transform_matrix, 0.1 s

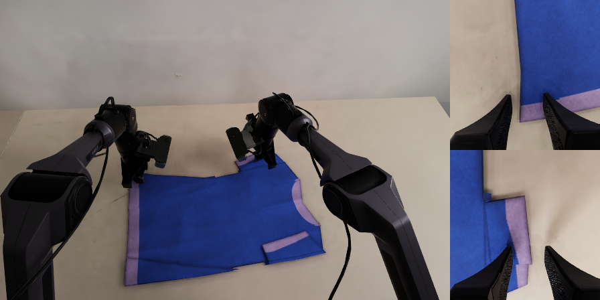R 515 -84 21, 20 9 -98, 93 30 22, 37. L 460 238 16, 0 0 -100, -99 11 0, 37. Camera 9 28 704, 60 -3 -80, -5 -100 0
right matrix: -0.308 0.930 0.199 0.515 0.951 0.296 0.087 -0.084 0.022 0.216 -0.976 0.021; gripper: 0.037
left matrix: -0.113 -0.994 0.002 0.460 -0.994 0.113 -0.002 0.238 0.002 -0.002 -1.000 0.016; gripper: 0.037

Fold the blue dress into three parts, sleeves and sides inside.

right matrix: -0.300 0.936 0.183 0.515 0.954 0.291 0.078 -0.085 0.019 0.198 -0.980 0.016; gripper: 0.000
left matrix: -0.120 -0.993 0.004 0.460 -0.993 0.120 -0.002 0.238 0.001 -0.005 -1.000 0.017; gripper: 0.000
